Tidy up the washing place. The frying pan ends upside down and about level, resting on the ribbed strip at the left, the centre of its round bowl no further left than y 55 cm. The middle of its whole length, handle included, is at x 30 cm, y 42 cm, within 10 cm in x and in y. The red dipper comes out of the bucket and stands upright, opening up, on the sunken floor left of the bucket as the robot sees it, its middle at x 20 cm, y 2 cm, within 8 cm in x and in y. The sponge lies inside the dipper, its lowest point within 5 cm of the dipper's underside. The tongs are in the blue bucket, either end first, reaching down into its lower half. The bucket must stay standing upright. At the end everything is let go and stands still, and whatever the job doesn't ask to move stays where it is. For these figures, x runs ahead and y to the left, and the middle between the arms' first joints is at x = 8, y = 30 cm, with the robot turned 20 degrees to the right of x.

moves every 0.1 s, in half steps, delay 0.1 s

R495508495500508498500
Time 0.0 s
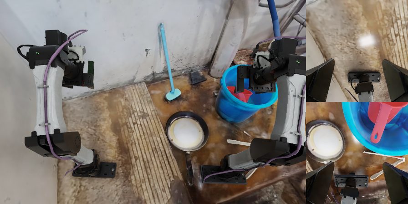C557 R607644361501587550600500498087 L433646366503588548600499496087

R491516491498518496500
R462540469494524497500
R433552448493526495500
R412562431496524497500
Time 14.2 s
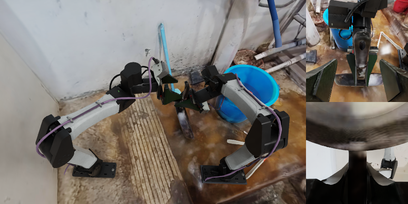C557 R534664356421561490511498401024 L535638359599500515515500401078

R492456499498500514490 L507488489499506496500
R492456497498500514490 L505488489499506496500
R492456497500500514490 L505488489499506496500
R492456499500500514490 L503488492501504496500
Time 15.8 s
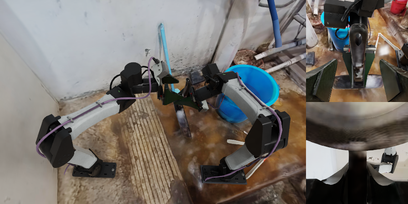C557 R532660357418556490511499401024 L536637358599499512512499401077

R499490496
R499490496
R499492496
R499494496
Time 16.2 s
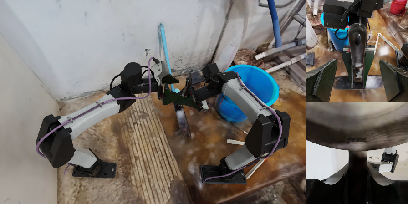C557 R532659357418556490511498401024 L536636358599498512512499401077

R502496498
R501496496
R501496496 L513488506503496494493
R502496498 L524476515504492487493
R502496498 L549476518504490483487
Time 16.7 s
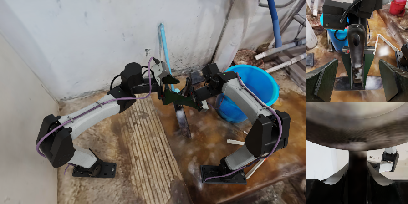C557 R532659357417555490511498401024 L538636357599497511511500401071

R502496498 L563476522504488481491
R500496498 L565476522504488483488
R499496496 L559468521506488483493
R502496498 L539464521506490485494
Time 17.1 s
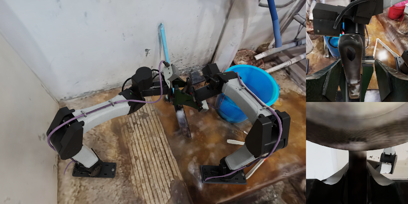C557 R532659357417555490511498401024 L549639357599493511511498401056

R500496498 L527466519506490487500
R499496496 L512470519505490491500
R500496498 L506472515503492494500
R502496498 L502472516503492494460
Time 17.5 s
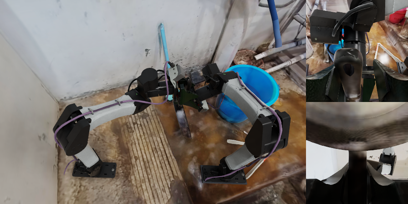C557 R532659357417555490511498401024 L552637357599490511511499401054

R500496498 L500476516503492494460
R500498498 L499480510503494496463
L502480502503498496474
L502480502503498496474
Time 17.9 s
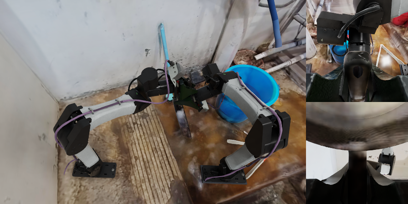C557 R532659356417555489512498401024 L552637360598489515515499401028

L502480502503498496474
L502480502
L502480502
L502480502
L502480500
L502482500
L500484502
L500486502
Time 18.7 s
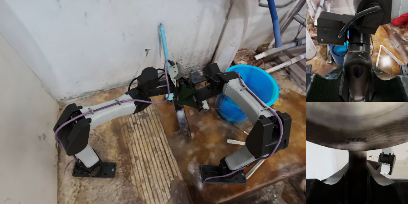C557 R532658356417555490511498401024 L552636359598489515515499401028

L500486502
L500486502
L498486502
L498488502
L498488502
L500488502
L500488502
L500488502
L498488502
L498488502
L500488502
L498488502
L498488502
L498488502
L498488502
L500488502
L500488502
L500488502
L498488502
L498488502
R502504502500500498538 L498488502
R502502502500500498538 L498488502
R502504500500500498532 L498486502
